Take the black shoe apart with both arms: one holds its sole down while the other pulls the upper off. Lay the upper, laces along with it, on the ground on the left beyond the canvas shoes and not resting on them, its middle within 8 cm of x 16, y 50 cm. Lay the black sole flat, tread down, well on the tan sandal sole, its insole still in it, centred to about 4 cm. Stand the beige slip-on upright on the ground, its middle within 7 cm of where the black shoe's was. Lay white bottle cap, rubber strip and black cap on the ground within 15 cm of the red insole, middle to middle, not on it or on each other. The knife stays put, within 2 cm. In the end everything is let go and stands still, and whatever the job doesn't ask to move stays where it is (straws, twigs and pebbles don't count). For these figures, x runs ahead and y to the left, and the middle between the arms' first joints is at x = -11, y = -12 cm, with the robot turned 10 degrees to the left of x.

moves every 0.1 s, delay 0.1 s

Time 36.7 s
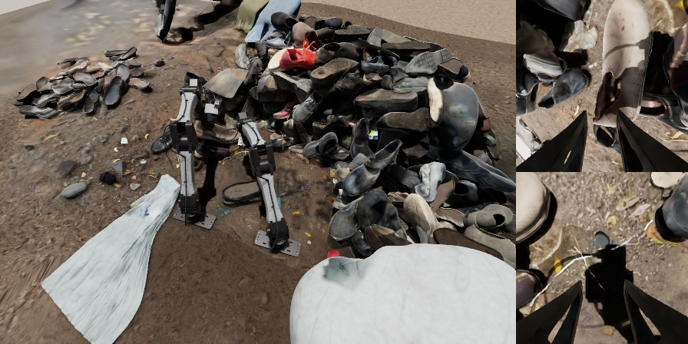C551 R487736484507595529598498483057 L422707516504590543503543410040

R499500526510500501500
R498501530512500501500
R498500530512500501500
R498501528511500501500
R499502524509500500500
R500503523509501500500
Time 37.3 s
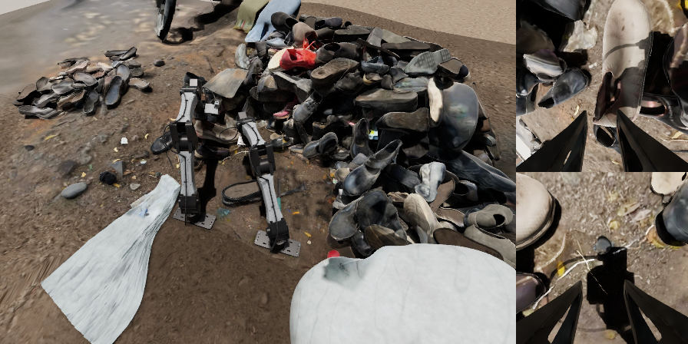C551 R486735486506595532598499483057 L422707516504590543503543410040

R500503522508501500500
R500503522508500500500
R500503522508500500500
R500503522508500500500
R500503521508500500500
R500503522508500500500
R500503522508501500500
R500503521508501500500
R500503521508500500500
R500503521508500500500
R500500500500500500500
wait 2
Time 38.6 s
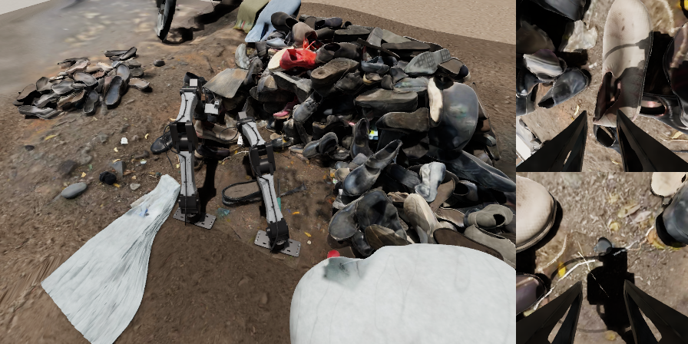C551 R486735486506594532598499483057 L422707516504590543503543410040

R500499504
R499498507503500501500
R499498508503500501500
R499498507503500501500
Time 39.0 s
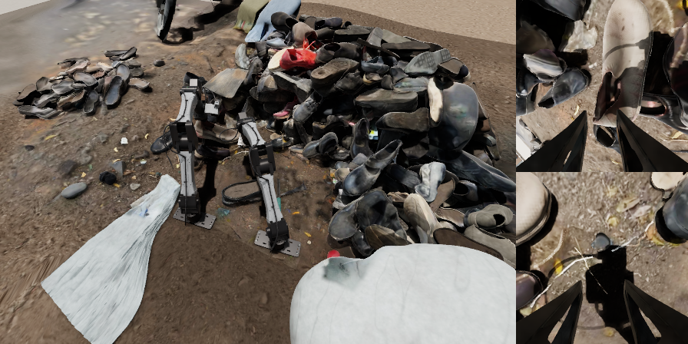C551 R486736485507595530598498483057 L422707516504590543503543410040

R498498507503500501500
R498498507503500501500
R498498507503500501500
R498498507503500501500
R498498507503500501500
R499498507503500501500
R498498507503500501500
R498498507503500501500
R498498507503500501500
R498498507503500501500
R498498507503500501500
R498498507503500501500
R499498506
R499498504
R500499503
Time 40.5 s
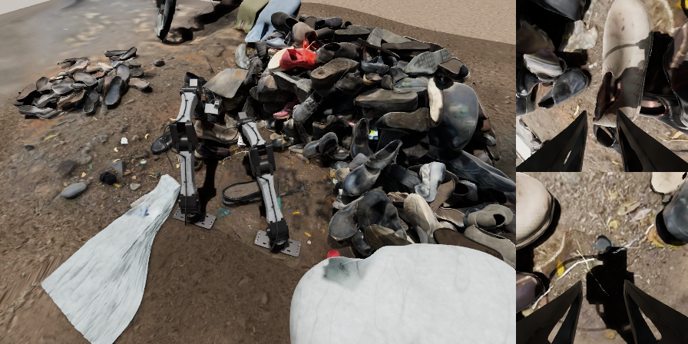C551 R486735486507595532598499483057 L422707516504590543503543410040

R500499502
hold
hold
hold
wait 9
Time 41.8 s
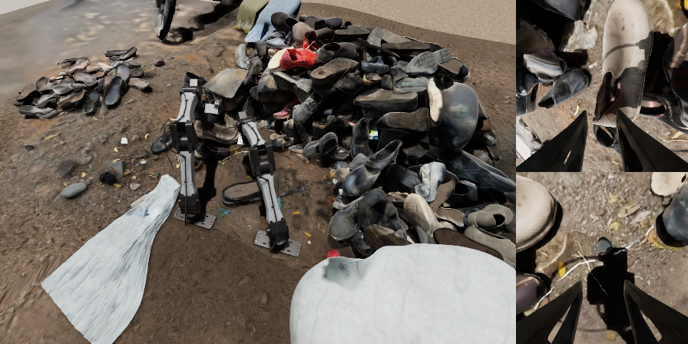C551 R486735486506594533598500483057 L422707516504590543503543410040

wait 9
R506508512503500498500 L502512505499500501500
R511515525506500497500 L504524510499501502500
R514526533507501497500 L505533513
R516539536506500496500 L506539516
R514545528503500495500 L504535518500500502500
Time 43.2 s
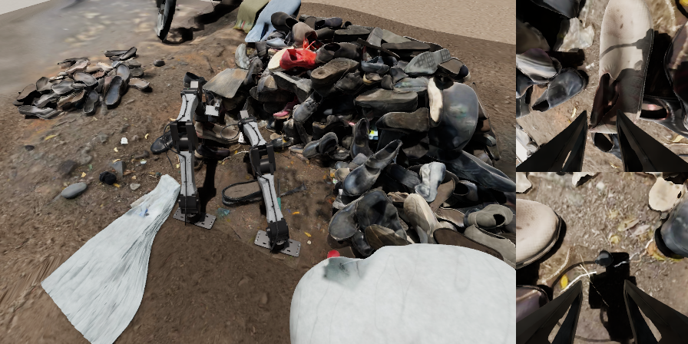C551 R487736493505592539598502482057 L422712516504591541503541409040

R511543522502499495500 L504529520
R506536518502499496500 L505527519
R504531516502499497500 L505529517501499502500
R504522513502499497500 L506531515
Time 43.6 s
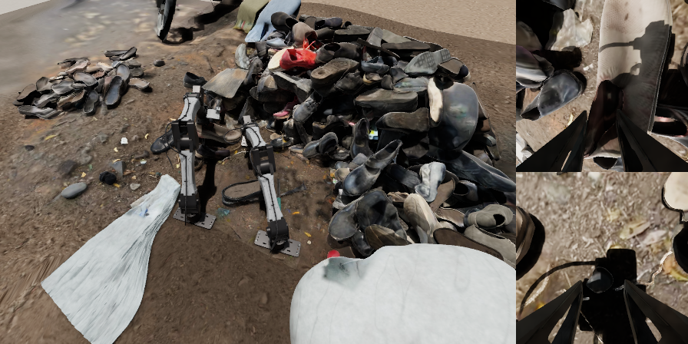C551 R489748499506591540598502481057 L422720521504591541503541409040

R506518507500499496500 L506529516
R505513503499499496500 L507522512
R504510500499499497500 L506516509
R502511494497500497500 L504511506
